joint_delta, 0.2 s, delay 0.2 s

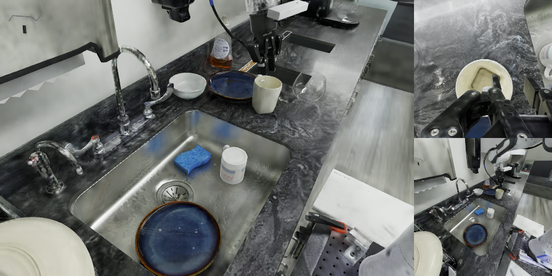R joints -10 26 -22 -89 1 96 -21, 510 -305 174, -34 3 -94, 20 98 -4, 34. Camera 202 447 554, 43 -62 -65, -79 -60 5

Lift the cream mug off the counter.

R478567511597538446509499
